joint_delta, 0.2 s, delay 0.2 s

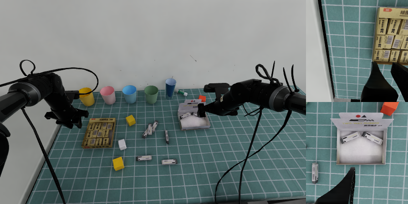R joints 14 96 -62 -2 39 12, 373 -214 131, 35 4 -93, 5 -100 -3, 100. L joints 8 100 -74 1 66 5, 336 352 122, 0 1 -100, 3 -100 -1, 28. Camera 25 49 603, 66 -3 -75, -3 -100 1

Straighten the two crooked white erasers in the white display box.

R527620398502540525500 L500500500500500500499
